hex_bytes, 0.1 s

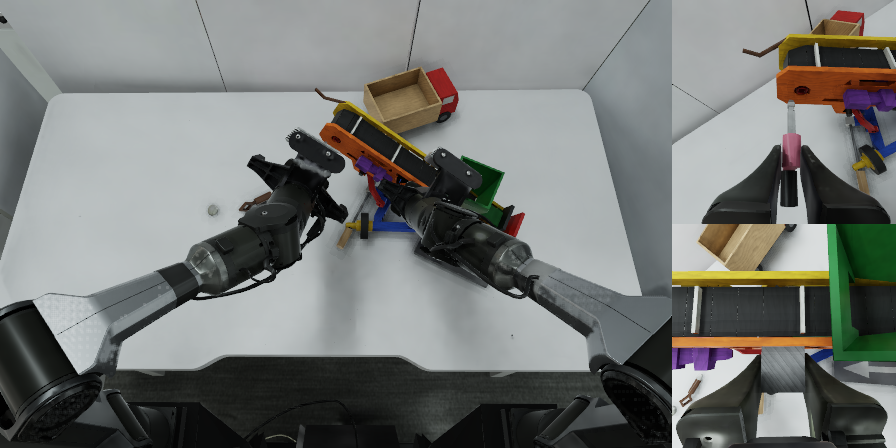R 114 705 348, -6 80 59, 83 37 -41, 30. L -53 641 370, 12 65 76, 84 34 -42, 16. Camera 847, -2 92 40, 100 2 0

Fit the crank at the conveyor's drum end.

800800800800800800FFF7FC80A811800800800FFF
